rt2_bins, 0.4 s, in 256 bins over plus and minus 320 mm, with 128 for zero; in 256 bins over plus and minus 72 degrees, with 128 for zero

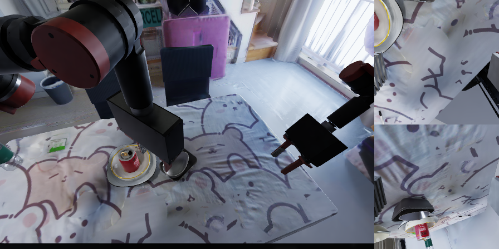R 396 -301 163, -22 57 -79, -96 2 29, 70. L 327 74 306, 1 -1 -100, -60 -80 0, 70. Base. Head 0 49. Camera 108 0 671, 66 0 -75, 0 -100 0

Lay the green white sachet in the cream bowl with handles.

0 128 128 128 128 128 128 1 128 128 128 128 128 128 0 124 122 124 128 128
